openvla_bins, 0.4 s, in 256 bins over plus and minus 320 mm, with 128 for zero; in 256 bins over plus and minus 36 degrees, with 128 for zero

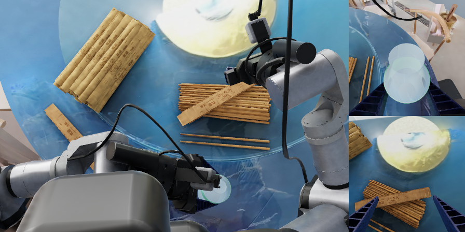R 179 -131 961, -20 -30 93, 93 -35 9, 103. L 96 170 926, 81 28 52, -17 95 -25, 61. Camera 1084, 0 -24 -97

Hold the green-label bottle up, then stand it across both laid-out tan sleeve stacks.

128 128 128 128 128 128 255 110 108 116 128 120 101 111
